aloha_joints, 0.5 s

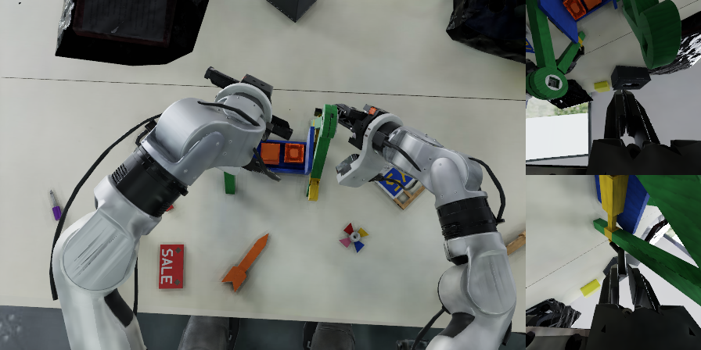R joints -81 -45 62 44 -56 -43 7, 436 -73 109, 56 55 -61, -9 78 62, 11. L joints -122 39 -91 36 46 -59 -36, 409 52 223, 64 -9 -76, 31 94 15, 0. Camera 145 19 834, 24 2 -97, 10 -100 0
[-2.136, 0.679, -1.591, 0.630, 0.795, -1.025, -0.632, 0.00, -1.407, -0.778, 1.087, 0.768, -0.972, -0.756, 0.120, 0.13]

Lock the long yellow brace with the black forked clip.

[-2.136, 0.679, -1.591, 0.630, 0.795, -1.025, -0.632, 0.00, -1.397, -0.786, 1.078, 0.737, -0.965, -0.730, 0.135, 0.00]
